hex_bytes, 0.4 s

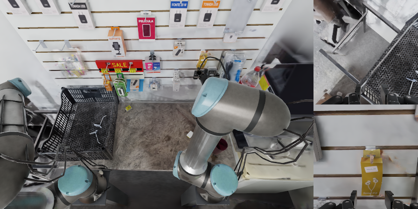R 267 709 714, 0 33 95, 100 0 0, 50. L -710 742 398, -6 100 7, 77 0 64, 37. Camera 1162, 0 83 55, 100 0 0

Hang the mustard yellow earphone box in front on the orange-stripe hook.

80E80B87F7D98058244B7800800800800800800961
